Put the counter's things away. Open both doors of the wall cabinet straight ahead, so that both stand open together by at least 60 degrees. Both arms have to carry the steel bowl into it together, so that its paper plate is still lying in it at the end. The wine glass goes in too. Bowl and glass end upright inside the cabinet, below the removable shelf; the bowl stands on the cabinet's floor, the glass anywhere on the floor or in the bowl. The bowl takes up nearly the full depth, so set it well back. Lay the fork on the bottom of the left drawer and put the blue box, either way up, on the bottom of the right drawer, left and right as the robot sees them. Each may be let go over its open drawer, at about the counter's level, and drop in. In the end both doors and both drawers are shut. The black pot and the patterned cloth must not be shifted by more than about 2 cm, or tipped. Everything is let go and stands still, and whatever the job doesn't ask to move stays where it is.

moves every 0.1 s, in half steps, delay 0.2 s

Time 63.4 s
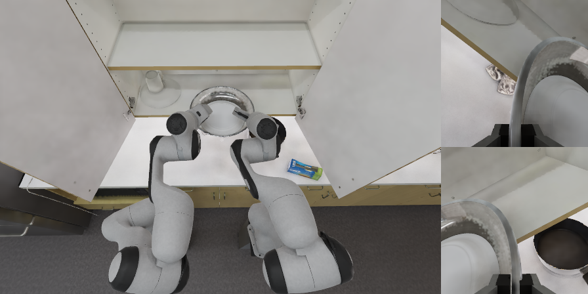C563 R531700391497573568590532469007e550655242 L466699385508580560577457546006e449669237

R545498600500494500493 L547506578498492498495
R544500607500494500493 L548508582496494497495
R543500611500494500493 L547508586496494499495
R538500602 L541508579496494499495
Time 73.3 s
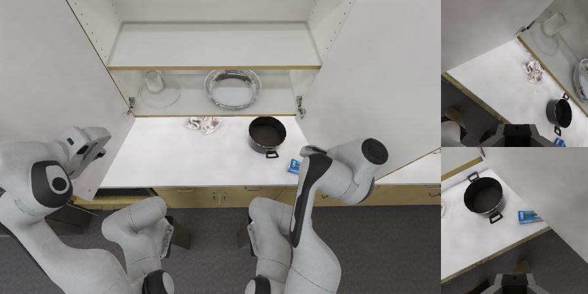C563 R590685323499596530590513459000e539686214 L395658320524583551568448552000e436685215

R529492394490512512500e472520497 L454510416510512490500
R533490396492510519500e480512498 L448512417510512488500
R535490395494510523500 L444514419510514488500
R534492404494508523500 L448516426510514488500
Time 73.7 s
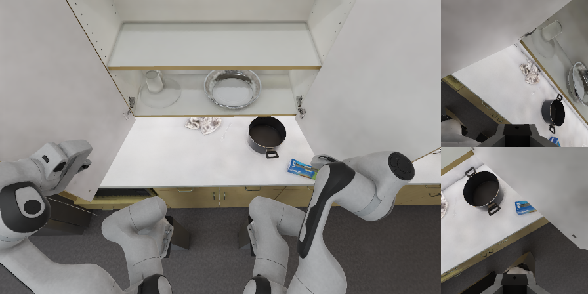C563 R595682311492596528587520456000e538688214 L387656309528578556565442550000e435689212

R538490411497504528500 L441518430511516486500
R543488420498502532500 L437520432513516484500
R537488431497500530500 L445522443511518486500
R539486444500496535500 L438524448511520482500
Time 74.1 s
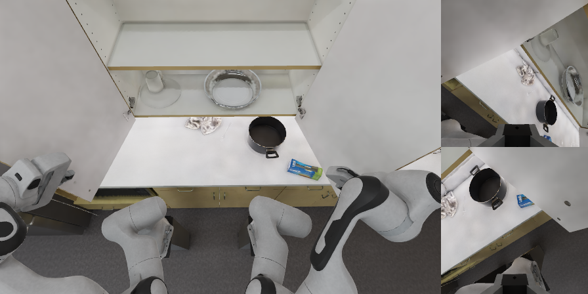C563 R601680300480593531583533455000e539688213 L378655300532573560560435546000e432690210

R539482452503494539500 L431526455514522480500
R533484461502494535500 L437524464511522482500
R539484466504492535500 L430528473512524480500
R540482471507488538500 L422530482513526476500
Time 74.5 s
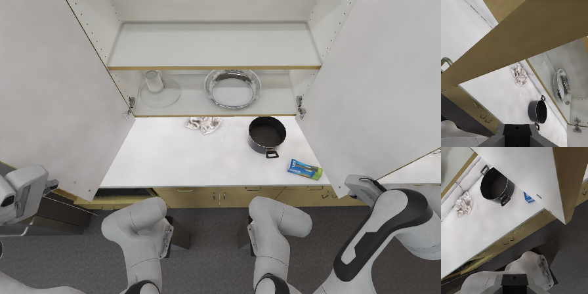C563 R608679293464587535577549458000e544685214 L368656293539565565555427541000e427691208

R529484475506490532500 L435528488510526479500
R536484478510488534500 L430532506513528476500
R540484483514488537500 L429532522513530472500e406480501
R530488483509490530500 L447528523513528476500e422482504
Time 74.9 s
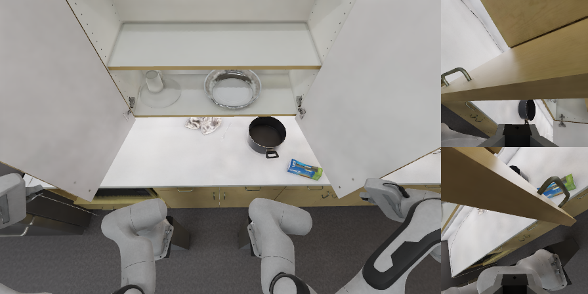C563 R615677292450578538570563465000e553681215 L358658290546557568549420534000e420691207

R535488488512488533500 L457528545513530472500
R538486495516486535500 L466530563516530468500
R540484503523486539500 L483532582518532467500
R545484510525486539500 L495534597519532465500
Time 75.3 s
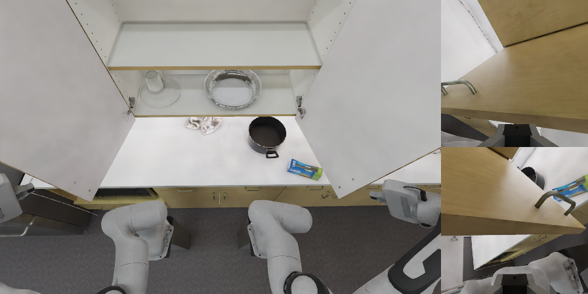C563 R622675293437564543560576474000e562679216 L349660292557548567541413527000e410689207

R530490503519488530500 L505532582515528472500
R526490511521488528500 L519532577514526476500
R523488518527488529500 L526530570514524478500
R520486534533488532500 L528528556513520482500
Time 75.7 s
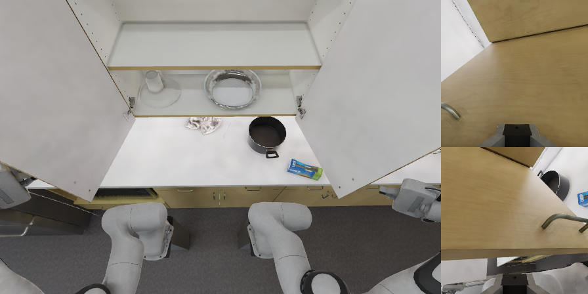C563 R630673297423543548543590490000e574680218 L345663304570534563529406519000e400686209

R518490548539488533500 L526528545511518484500
R504492556539488531500 L521526530510516488500
R490494555537488529500 L517522519510514492500
R478498545532490524500 L514520513509512494500
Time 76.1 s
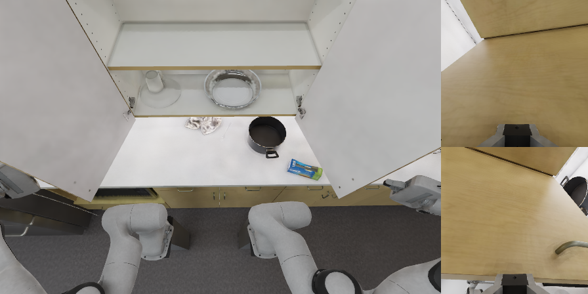C563 R635670304416521551529595507000e582682219 L347664311574528561523404516000e396685210

R470500531527490519500 L514518511509512494500
R468500519523492516500 L514518511509512494500
R470500511520492514500 L514518511509512494500
R470502507518494511500 L515518509507512495500
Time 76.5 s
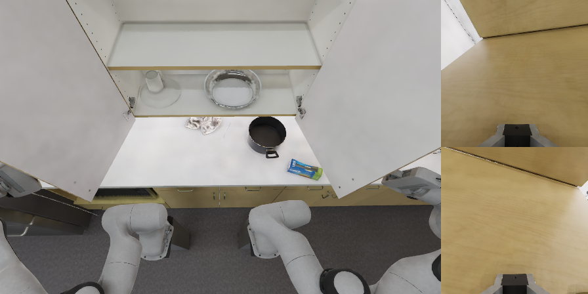C563 R636669314414504551518596522000e588684220 L347664312575527561522404515000e396685210

R473502505515492509500 L511512506505510497500
R474502499513492508500 L508504501504506499500
R474502499511492506500 L505498497
R474502499511492506500 L503496494
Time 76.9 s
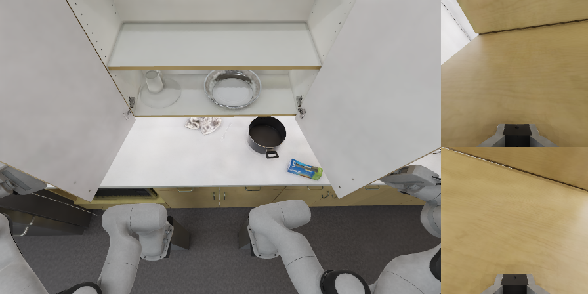C563 R635669317414497551514595529000e589686220 L348667314578524558521403511000e395685210

R473502501513492508500 L501496492
R476502498511492506500 L501498494
R477502492507492505500 L501500496
R478502486506494503500
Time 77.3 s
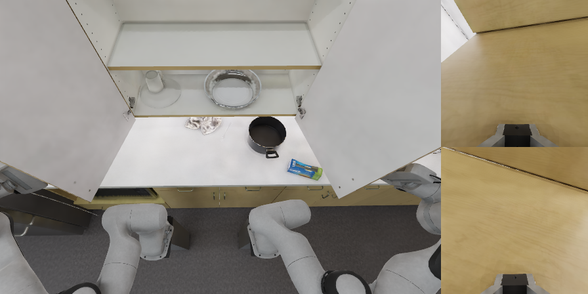C563 R634668320414493550512594533000e590687219 L349667314579522557521403510000e394686210

R479502484504494503500
R479502484504494503500
R479502484504494503500
R480502484504494503500
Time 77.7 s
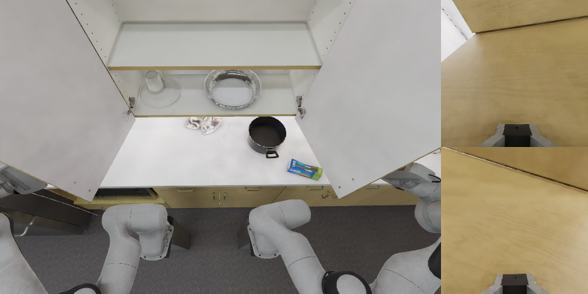C563 R633669321413491549510593534000e590688219 L349666313579522558521403509000e394687209

R484500485
R488500488
R493498493
R496500497
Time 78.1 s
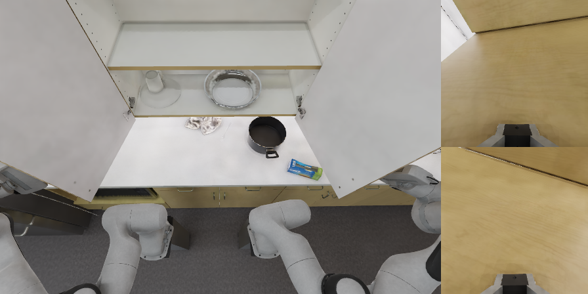C563 R632669320413489547508592537000e591691218 L349666313579522558521403509000e394687209

R500500500494500497500
hold
R502504502
R504504503
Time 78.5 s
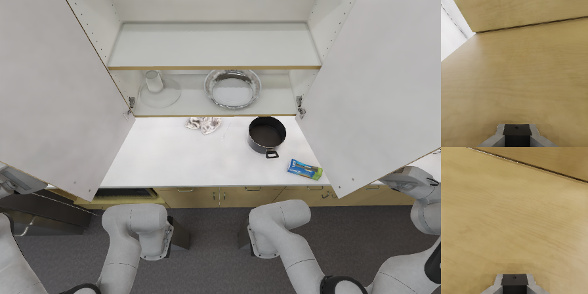C563 R631668318412488547507592537000e590692217 L349666313579522557520403509000e394687209

R504502503
R504502503
R504500503
R504500503
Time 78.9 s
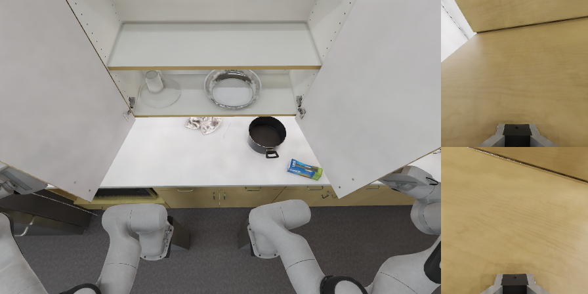C563 R630669318412489547508593536000e590692217 L349667313579522557521403510000e394687209

R502500502
R498500502
R487500502
R480498500502502500500
R467498500
R458498498506504501500
R451498499508504503500
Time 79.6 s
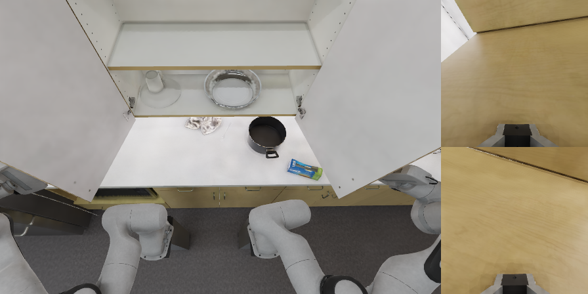C563 R630669319412490547508593536000e590691217 L349667313579523557521403510000e394687209

R449498503509506504500
R446496505511506506500
R442494506513506506500
R438494507513506506500
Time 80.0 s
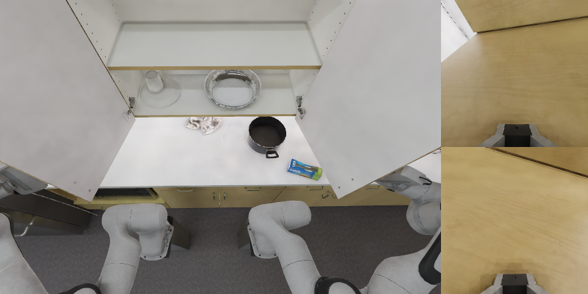C563 R625669318412492547510593535000e585691215 L349667313579523557521403510000e394687209

R436494507515508507500
R430492508515510507500
R425492509515510509500
R419492512515512509500
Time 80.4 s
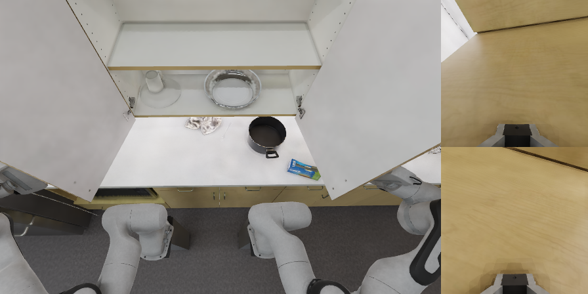C563 R618669319413490549510593536000e579691213 L349667314579523557521403510000e394687209

R412492515515512509500
R407494522513512506500
R402494525511510506500
R401496533509510506500
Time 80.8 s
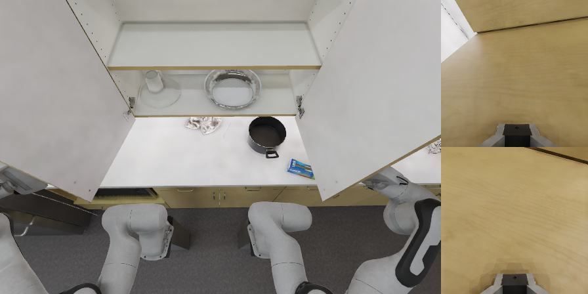C563 R608668321416487552509592538000e570692210 L349667314579523557521403510000e394686209

R400498537509508506500
R403498541509508504500
R404500546508506503500
R408502548508506501500
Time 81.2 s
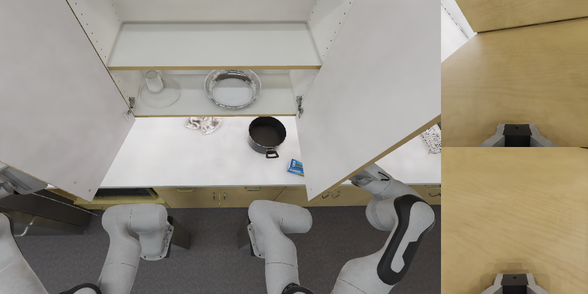C563 R595667325418486555510592538000e561693209 L349667314579523557521403510000e394686209

R411502551506506501500
R413506553506506499500
R413506555506506499500
R417508556509506497500e479498502
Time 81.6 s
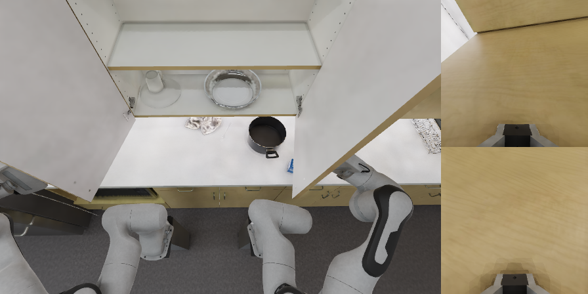C563 R583667333418487556511592537000e557694208 L349667313579523557521403510000e394686209

R416510558509504497500e485494503
R418512558509504497500
R420516561509504497500
R422518563511504498500
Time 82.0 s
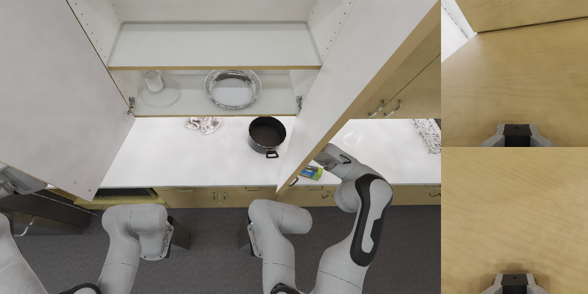C563 R571668340418489556514591538000e555692209 L349667313579523558521403510000e394686209

R422518563511504498500
R422520563511504498500
R423522565509506497500
R425526566509506497500
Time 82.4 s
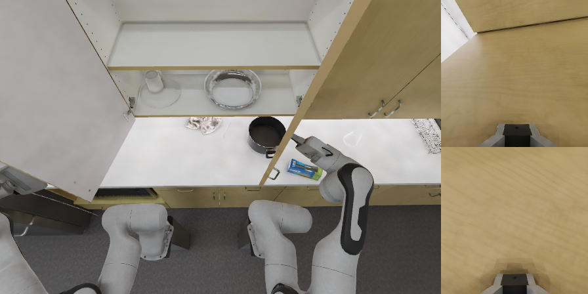C563 R560669348418489557516590541000e556690210 L349667313579523558521403510000e394686209

R429528568507506497500
R432530571505506497500e530438538
R436532574503506496500e528428548
R441532579501508496500
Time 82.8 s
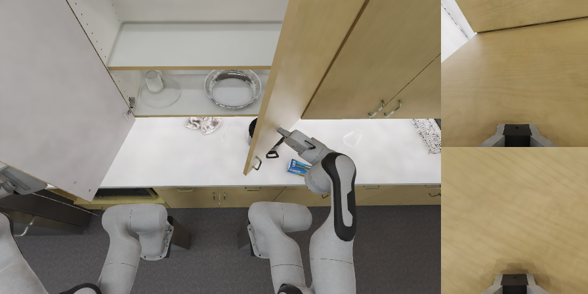C563 R549671357419488557518588544000e561685213 L349667313579523558521403510000e394686209

R444532583501510496500
R449528588499510496500
R453528591497510495500
R458526596495512495500
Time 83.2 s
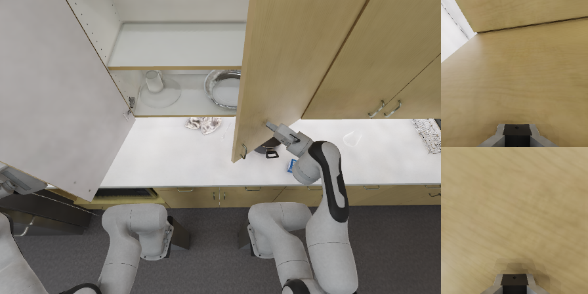C563 R540675366420489559520588544000e565676219 L349667313579523558521403510000e394686209

R461526601495516495500
R465526603493518495500
R469526602493520495500
R474526599491520494500
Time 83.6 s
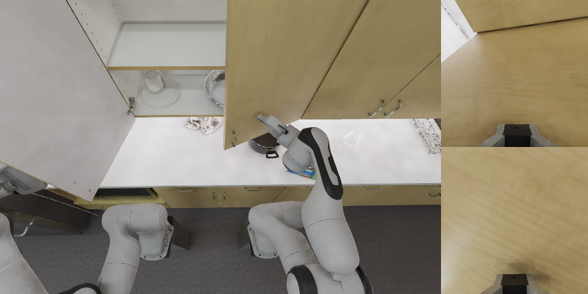C563 R533677377422491562523588541000e566665230 L349667313579523558521403510000e394686209

R481522594491522494500
R487520585491520494500
R490518577492520497500
R494516566492518497500
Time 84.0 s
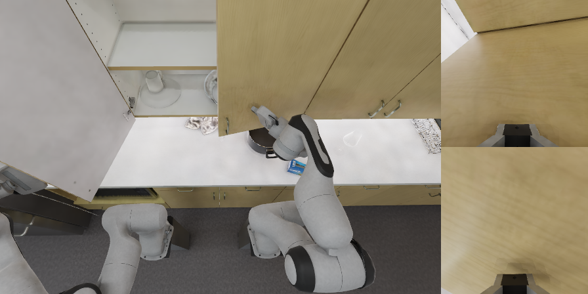C563 R528679389426496568528589536000e564656241 L349667313579523558521403510000e394686209

R498514558494518497500
R503512541496514497500
R504510535496514497500
R506510532496514497500
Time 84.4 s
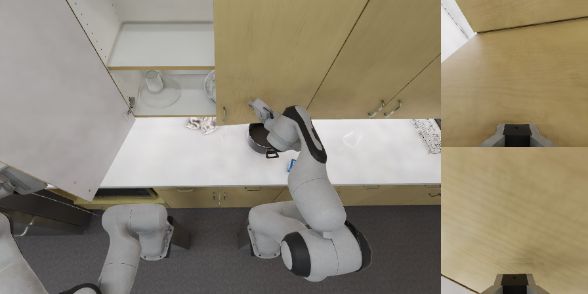C563 R526680397430498571530590532000e562651249 L349667313579523558521403510000e394686209

R506510523498512498500
R506510523498512498500
R508512524496512497500
R508512522496512497500
